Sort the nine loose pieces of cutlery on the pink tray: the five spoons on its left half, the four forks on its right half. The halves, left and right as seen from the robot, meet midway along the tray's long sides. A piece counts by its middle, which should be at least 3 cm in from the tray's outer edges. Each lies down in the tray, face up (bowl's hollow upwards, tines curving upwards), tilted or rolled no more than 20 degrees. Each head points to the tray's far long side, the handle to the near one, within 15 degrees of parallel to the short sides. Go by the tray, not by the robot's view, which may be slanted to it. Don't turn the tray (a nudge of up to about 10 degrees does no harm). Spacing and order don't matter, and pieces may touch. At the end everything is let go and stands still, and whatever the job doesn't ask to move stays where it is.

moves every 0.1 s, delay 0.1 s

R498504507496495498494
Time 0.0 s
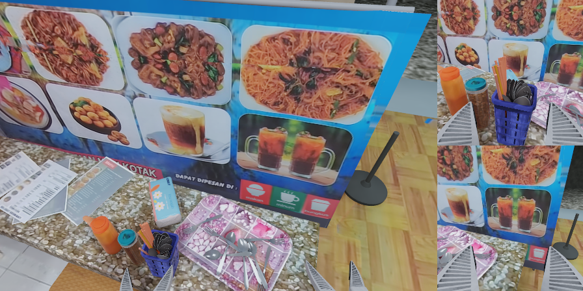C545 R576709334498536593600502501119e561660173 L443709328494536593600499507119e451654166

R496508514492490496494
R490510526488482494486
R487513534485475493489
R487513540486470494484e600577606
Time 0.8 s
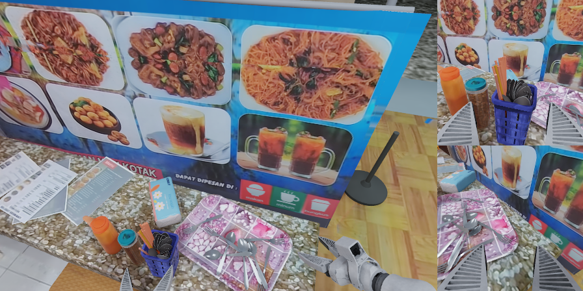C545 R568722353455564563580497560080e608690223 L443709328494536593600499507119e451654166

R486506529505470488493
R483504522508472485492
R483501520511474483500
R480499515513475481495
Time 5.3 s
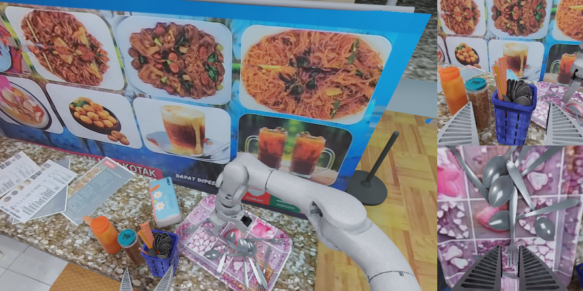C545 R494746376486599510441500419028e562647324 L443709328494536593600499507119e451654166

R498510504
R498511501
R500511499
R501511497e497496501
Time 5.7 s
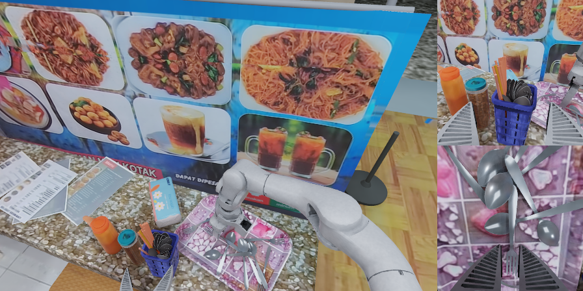C545 R493750377486598511441500419028e562646324 L443709328494536593600499507119e451654166

R501509498e498494501
R498502503
R499501500500501500472
R500502499499501499472
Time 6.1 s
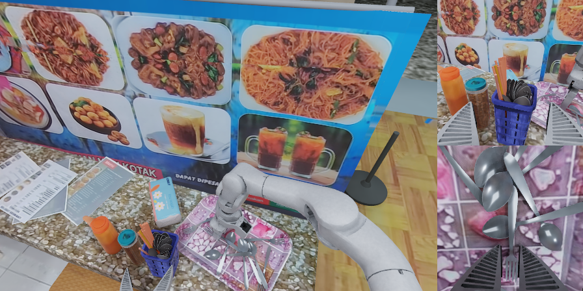C545 R494753377486598511441500419018e562645324 L443709328494536593600499507119e451654166

R500502499499500499493
R502502497499499499495
R504502497500499499495
R504502497500500499495
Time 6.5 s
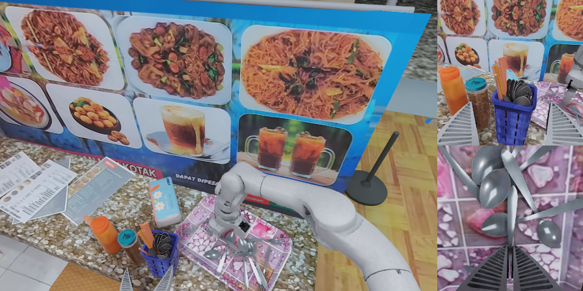C545 R493753377486598510441500419006e562645324 L443709328494536593600499507119e451654166

R500499499501500502495
R496496501503500505495
R491493505505500507495
R489492506506500508495e527497501
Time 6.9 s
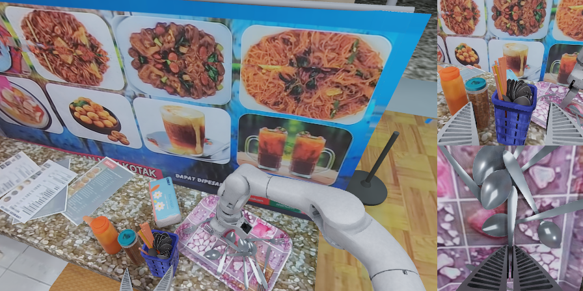C545 R492752377483598513441500419006e566645324 L443709328494536593600499507119e451654166

R488491506503500505495e512494501
R491489509
R492481506498500497495
R496475503495500492495
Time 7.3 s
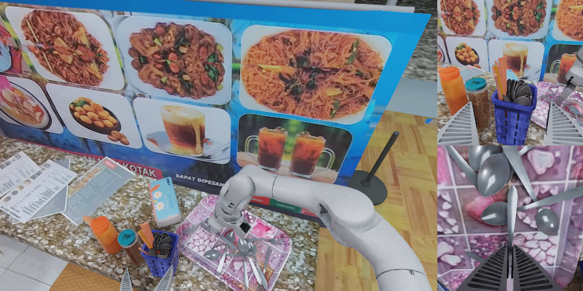C545 R489748379479597515441499419006e567643325 L443709328494536593600499507119e451654166

R495481502497500495495
R496492502
hold
hold
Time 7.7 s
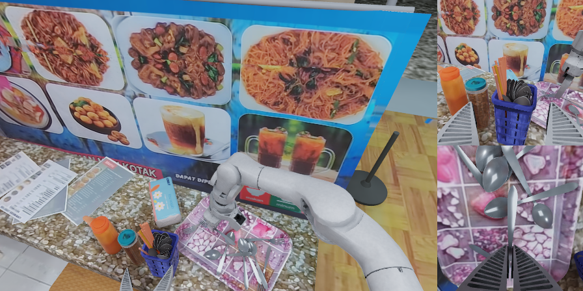C545 R487743380483598512441500419006e559640325 L443709328494536593600499507119e451654166

R511498501498515499495
R522497502496531498495
R531500502495538497495
R534501503496540498495
R535501504497543498495e533509499
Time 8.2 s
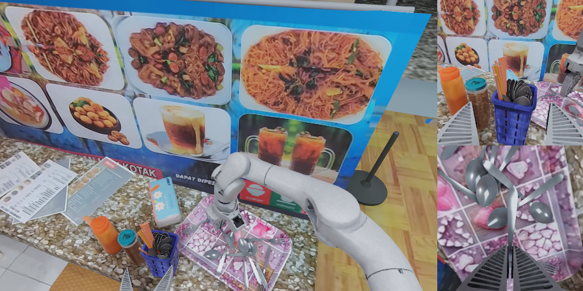C545 R495741381491599513412498453006e563644324 L443709328494536593600499507119e451654166

R535502503498543498495
R532503505500540498495
R529505503500538499495
R528506501501538499495e520498498
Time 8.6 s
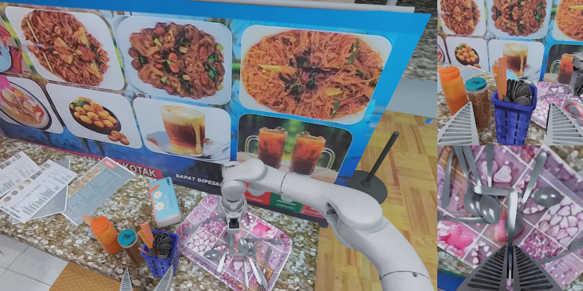C545 R506741382500599514400500503006e573646324 L443709328494536593600499507119e451654166

R527506500502538499495e516495499
R521504505503528499495
R514509503502518500495
R507513498500509500495
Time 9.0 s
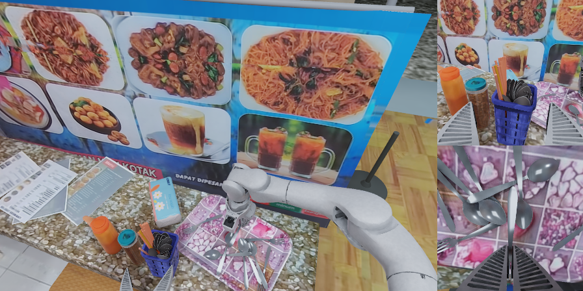C545 R515744384507599515411499546006e578646324 L443709328494536593600499507119e451654166

R503513497499503499495e498491503
R501512498e497486504
R498502506
R499504503
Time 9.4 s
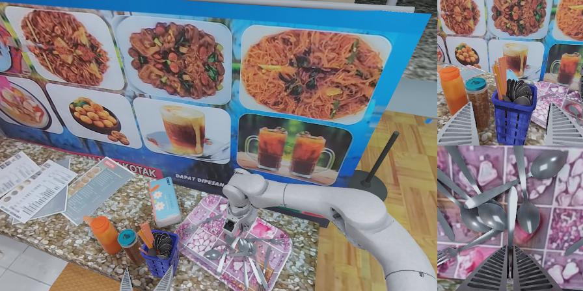C545 R516749383509599514413500550006e578645324 L443709328494536593600499507119e451654166

R500507500
R501507498e498490503
R501507498e498487503
R498497505
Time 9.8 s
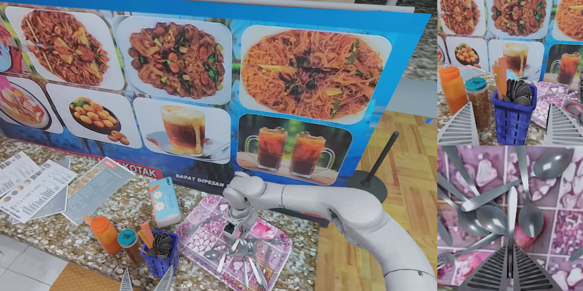C545 R517753383509599514413501550006e577644324 L443709328494536593600499507119e451654166

R499499502
R500500500500501500514
R501500500500501500513e499489502
R501500500500501500511e499489502
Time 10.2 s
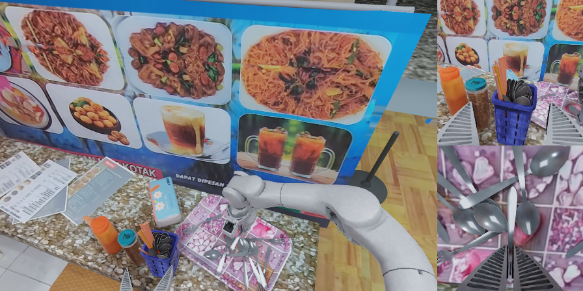C545 R517753383509599514413501550012e576642325 L443709328494536593600499507119e451654166

R499495504
hold
R502502499
R502502499
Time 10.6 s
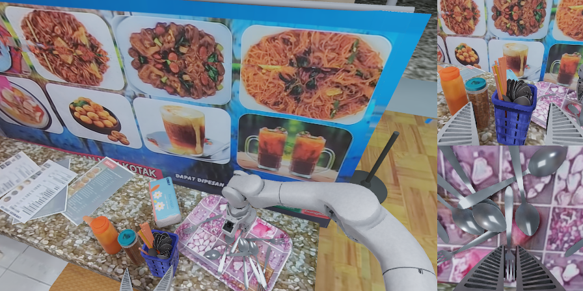C545 R516752383509599514414500551017e576640325 L443709328494536593600499507119e451654166

hold
hold
hold
hold
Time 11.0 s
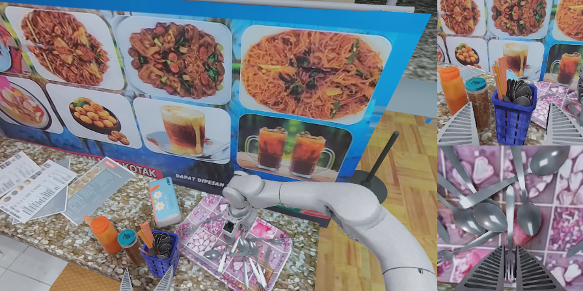C545 R517752383509599514414500551017e576640325 L443709328494536593600499507119e451654166

hold
R500493500
R500486500
R493474490501497502507
R485464480501495504507
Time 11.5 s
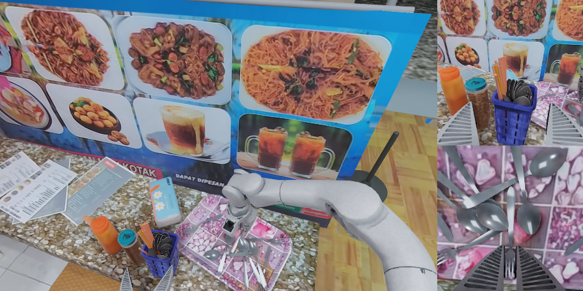C545 R515747381508599515413500549020e578636326 L443709328494536593600499507119e451654166

R481474475502494505512e516470500
R481489474503494505510e512478499
R481494473503493504505
R488496483501496503500
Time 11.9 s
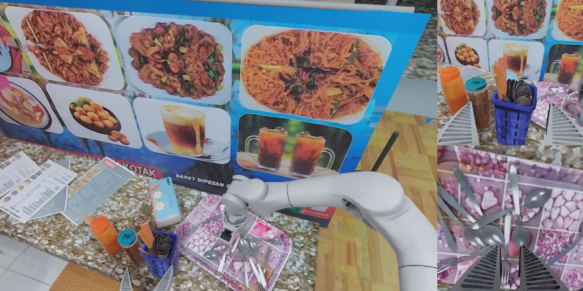C545 R507741369499599517409492541031e583628326 L443709328494536593600499507119e451654166

R489502484502496503500
R486506481503495503500
R486507479502495503500
R489505483501496503500
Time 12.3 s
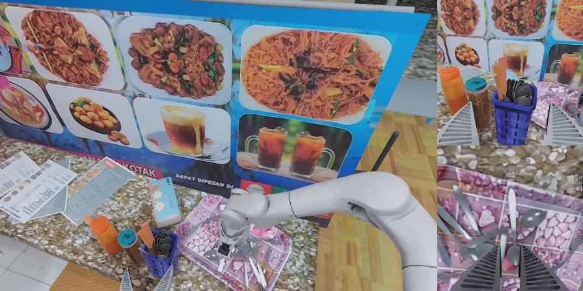C545 R503742363494598519407488536031e584628326 L443709328494536593600499507119e451654166

R492505486501497502500
R494505489
R494505491500498501500
R494505492
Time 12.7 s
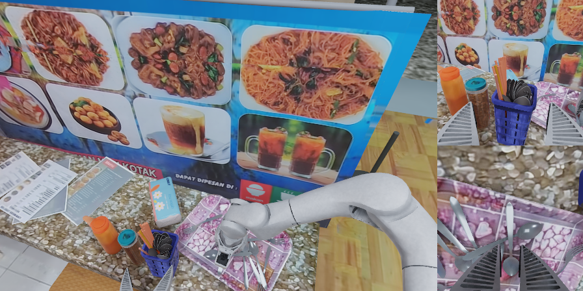C545 R500743358491598520407485532031e585628325 L443709328494536593600499507119e451654166

R496504493501498501500
R497503494
R497503494
R497503495500499501500
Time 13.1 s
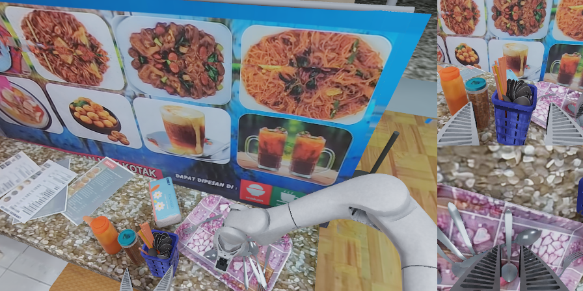C545 R498744355490597521406484531031e585629325 L443709328494536593600499507119e451654166

R496503495
R498503496
R499502498
hold
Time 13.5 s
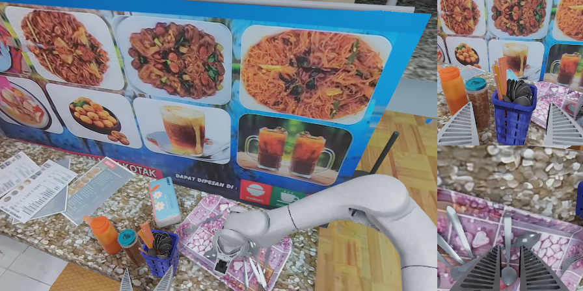C545 R497745354489597521406483530031e585629325 L443709328494536593600499507119e451654166

hold
hold
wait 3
R499508499501499500500
R498516499
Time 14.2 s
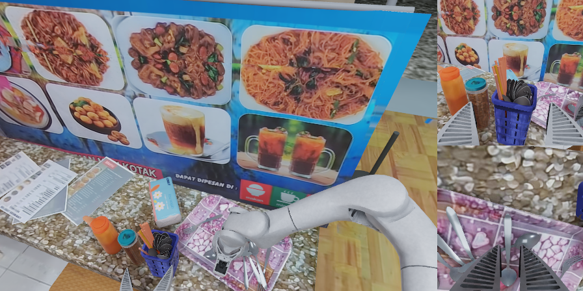C545 R497746354489597521406483529031e585630325 L443709328494536593600499507119e451654166

R499517498
R500514500
R500511500
R500509500
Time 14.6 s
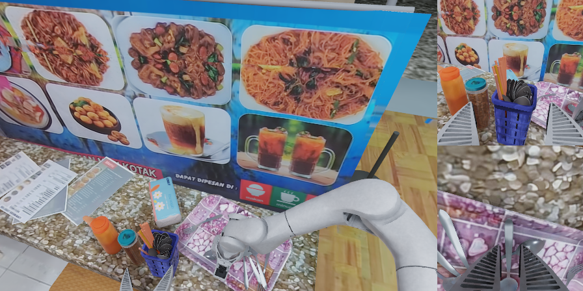C545 R497752353488597521406482528031e583633325 L443709328494536593600499507119e451654166

R500506500
R501505501
R501502501500500500469
R501501501500500500469
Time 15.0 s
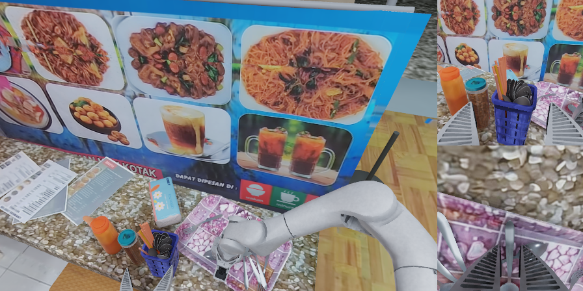C545 R497754353488597521406482529012e583635325 L443709328494536593600499507119e451654166

R500500501500500500489
R500500500500500500490
R501500500500500500490
R501499500500497500490
R500498500500494500490
R500494500500493500490
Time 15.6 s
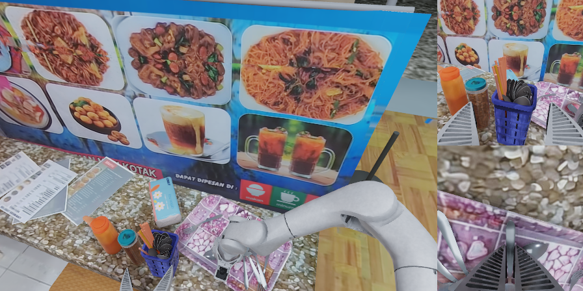C545 R497754353488597521405482526012e584634325 L443709328494536593600499507119e451654166

R500490501500493500490
R500477502500498500490
R500466502500502500490
R499476503
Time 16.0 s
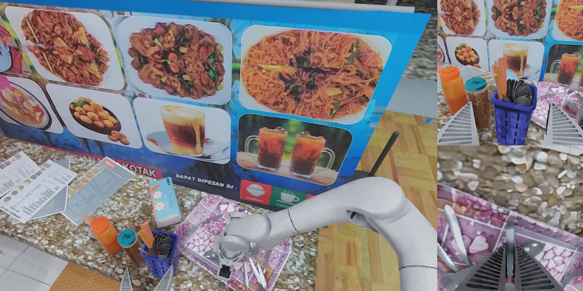C545 R496746352487597520404483521011e585631325 L443709328494536593600499507119e451654166

R501491503e504500499
R501497501e503504499
hold
hold
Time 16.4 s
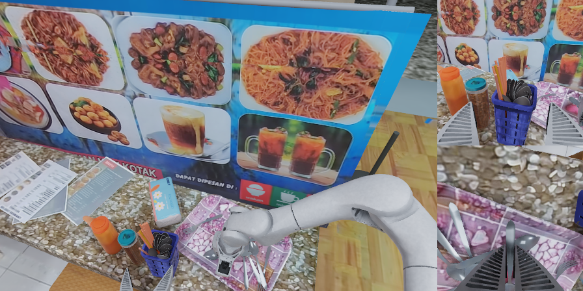C545 R497744353487597520404483522011e586629325 L443709328494536593600499507119e451654166

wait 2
R496499515500505500490
R493499529500510500490
R493500527499510500490
R492502526499510500490
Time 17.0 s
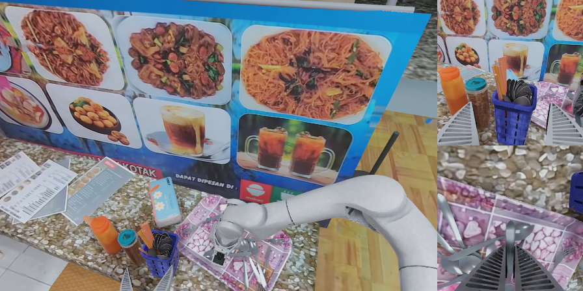C545 R494743362489597522407482532011e582631326 L443709328494536593600499507119e451654166

R491503530499511500490
R492503525500509500490
R491505525500509500490
R491506527499510500490
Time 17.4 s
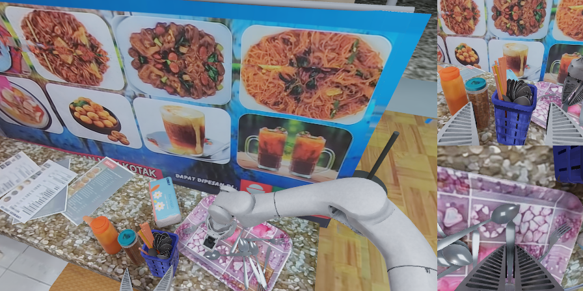C545 R491743373492597523411482543011e575635326 L443709328494536593600499507119e451654166

R492506524499509500490
R494505511499505500490
R495509505499503500490
R495512505499502500490
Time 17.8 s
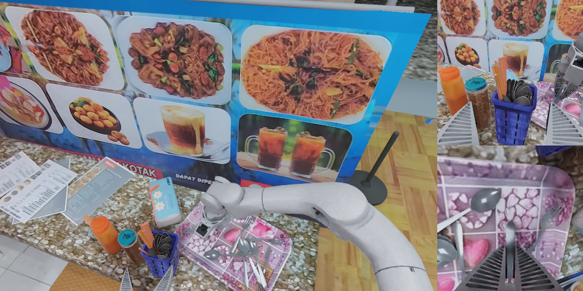C545 R489746383495597524417482553011e567639326 L443709328494536593600499507119e451654166

R495511503499502500490
R497510499
R498510497
R499509498
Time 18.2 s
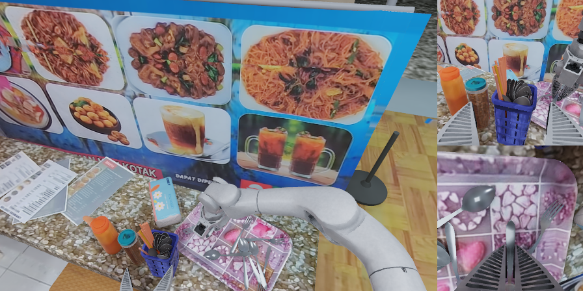C545 R488749384495597524418482555011e564642325 L443709328494536593600499507119e451654166

R499509498
R499506498
R499506498
R500506499
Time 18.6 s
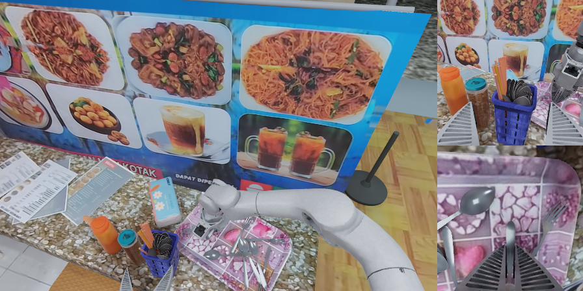C545 R488751383495597523419482555011e564644324 L443709328494536593600499507119e451654166

R500507499
R500506499
R500504498
R500503499500499500514
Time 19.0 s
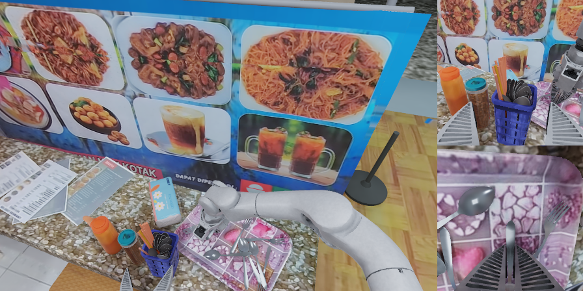C545 R488753383495597523419482555011e563644324 L443709328494536593600499507119e451654166

R500502499500499500513
R500502498500499500511
R500502499
hold
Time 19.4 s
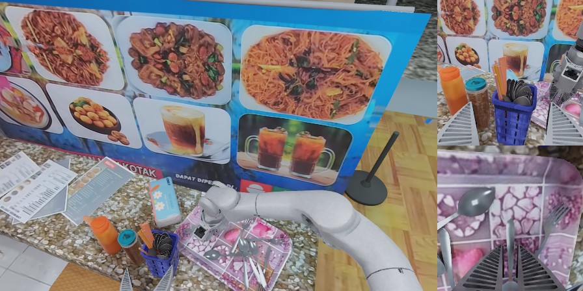C545 R487753383495597524418482555022e564645324 L443709328494536593600499507119e451654166

hold
hold
hold
R500493499
R500486499
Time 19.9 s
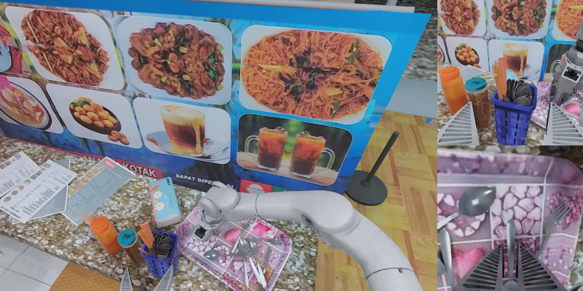C545 R487753383495597523418482554022e564643325 L443709328494536593600499507119e451654166

R504473497500490497500
R506464494501481495500
R510473491501470492500
R513486488501463490500
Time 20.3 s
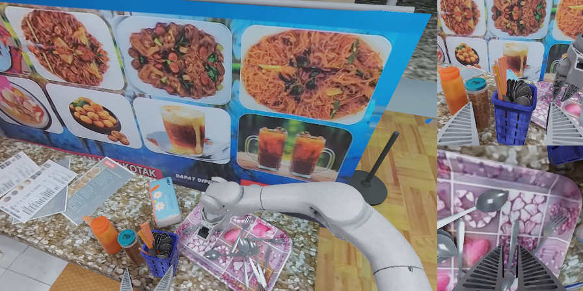C545 R490744380495597523406488531022e568636326 L443709328494536593600499507119e451654166

R514492484500460490500
R513493483500460490500
R513494484500461490500
R512495483499461490500
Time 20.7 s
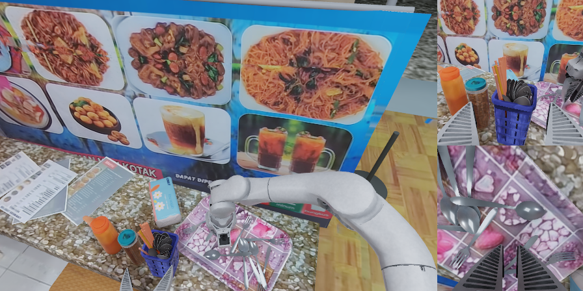C545 R496743373497598521404503474022e570628327 L443709328494536593600499507119e451654166

R512498482499460490500
R513501483499460490500e498496500
R513504481498460491500e499501500
R513507477497461491500
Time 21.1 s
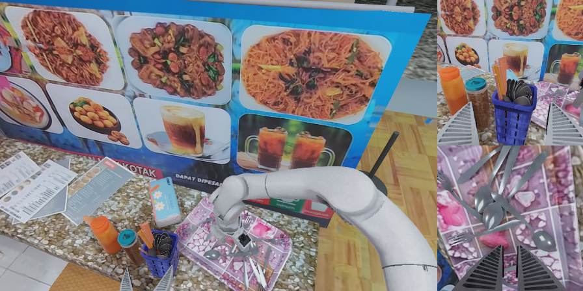C545 R501743368499598521431514429022e569624327 L443709328494536593600499507119e451654166

R514507476497461491500
R511505479498461491500
R509503483498470493500
R507503486498478495500
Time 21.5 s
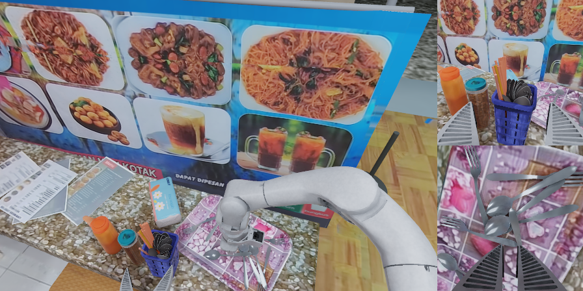C545 R506746361500598518481518403022e569623327 L443709328494536593600499507119e451654166

R503500494499489498500
R498498498500497500500
R497498502
R497498502
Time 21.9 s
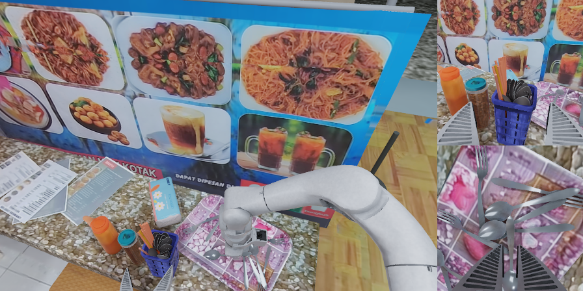C545 R509747358502599517496517402022e570621327 L443709328494536593600499507119e451654166

R497498502
R497498502
R497499501
R498499501
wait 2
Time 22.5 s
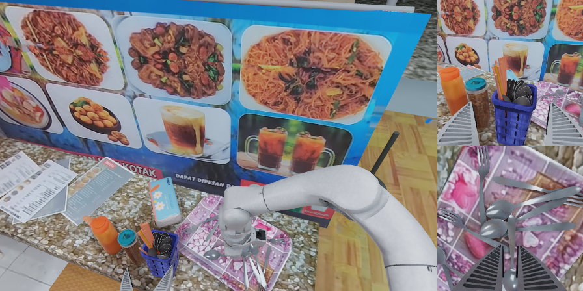C545 R508747358501598517496517402022e569621327 L443709328494536593600499507119e451654166

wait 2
R500504500
R500509501
R501512500
R500513498
R500512499
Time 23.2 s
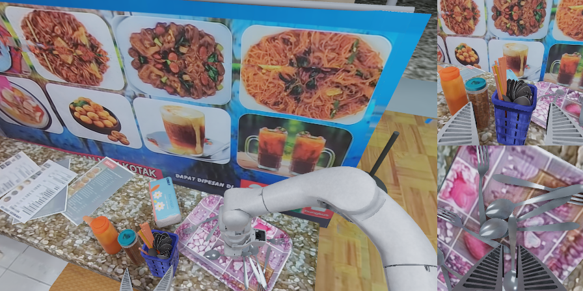C545 R508750359501598518496518402022e569622327 L443709328494536593600499507119e451654166

R501511499
R501509499
R501508499
R501507499
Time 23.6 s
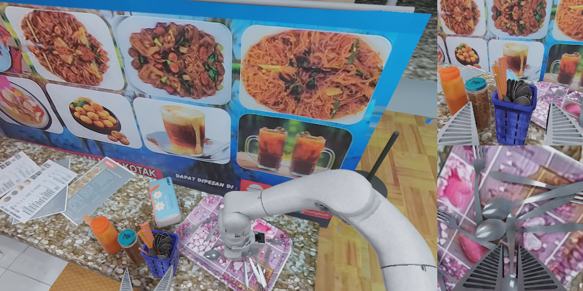C545 R508753359501598517496517402022e568624327 L443709328494536593600499507119e451654166

R501506499
R501505499
R501504499
R501503499
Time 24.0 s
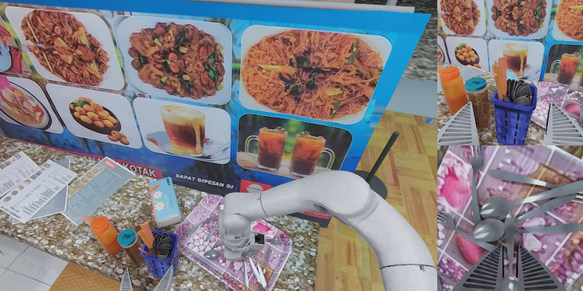C545 R508754358501598517496517402022e568625327 L443709328494536593600499507119e451654166

R501502500
R501502500500500500478
R501502499500500501478
R501501499500500501491
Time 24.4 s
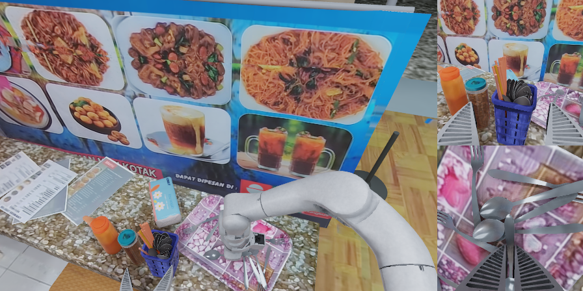C545 R507754359501598518496518402010e568626327 L443709328494536593600499507119e451654166

R501501499500501500491
R501501499500500500491
R501499496
R501497493
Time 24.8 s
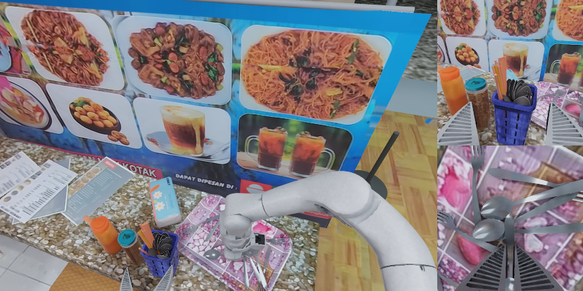C545 R508755359500598518496518402010e569625327 L443709328494536593600499507119e451654166

R500493492
R500489493
R500477498
R501467500
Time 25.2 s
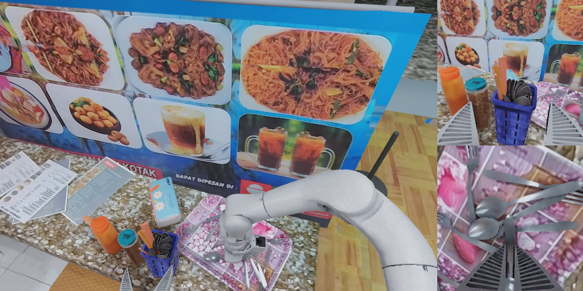C545 R508752356500599517497517402010e570624327 L443709328494536593600499507119e451654166

R501476502
R501490502
R501497500
R501497500
